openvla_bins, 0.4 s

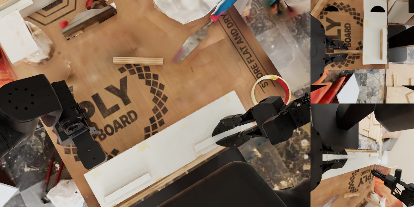R 160 80 953, -67 35 65, -46 -89 1, 16. L -172 84 986, 5 24 97, -87 49 -8, 15. Camera 1006, 0 -17 -99

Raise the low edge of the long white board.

128 128 128 128 128 128 0 129 129 127 128 128 128 0
